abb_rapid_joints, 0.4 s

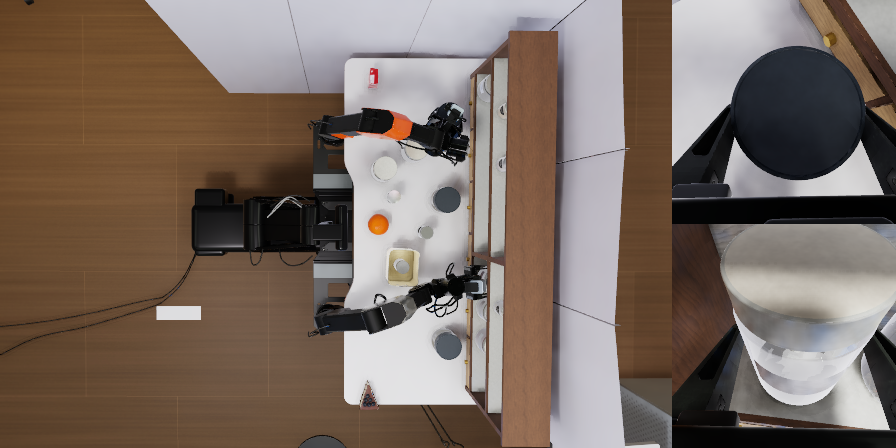R joints 21 121 -65 -40 -14 6, 530 -165 134, 96 10 -25, 10 -99 0, 79. L joints -13 114 -86 46 44 -66, 386 367 96, 35 61 -71, 87 -49 0, 84. Camera 10 55 2001, 1 -3 -100, 100 2 1
T_ROB_R: MoveAbsJ [21.1,121.4,-65.4,-39.9,-14.3,5.7], vmax, fine, tool0;
T_ROB_R: g_MoveTo 79.3;
T_ROB_L: MoveAbsJ [-12.5,113.8,-86.4,45.9,43.7,-66.2], vmax, fine, tool0;
T_ROB_L: g_MoveTo 84.3;

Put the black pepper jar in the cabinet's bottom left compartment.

T_ROB_R: MoveAbsJ [21.0,121.6,-65.7,-39.6,-14.3,5.6], vmax, fine, tool0;
T_ROB_R: g_MoveTo 63.7;
T_ROB_L: MoveAbsJ [-12.5,113.9,-86.3,45.9,43.8,-66.2], vmax, fine, tool0;
T_ROB_L: g_MoveTo 71.0;
